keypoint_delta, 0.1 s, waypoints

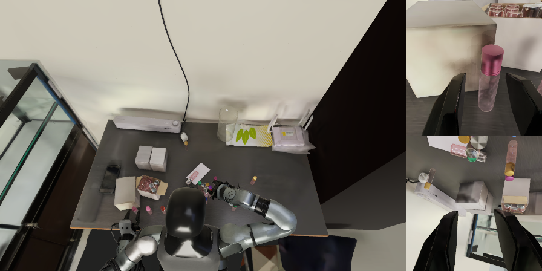R 43 902 344, -48 72 50, -54 21 -82, 32. L -316 1052 274, 3 15 99, 100 0 -3, 37. Camera 1103, 1 83 56, 100 -1 0

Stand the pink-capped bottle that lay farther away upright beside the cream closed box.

R501500500501499504496501496 L500489502509497500500496502
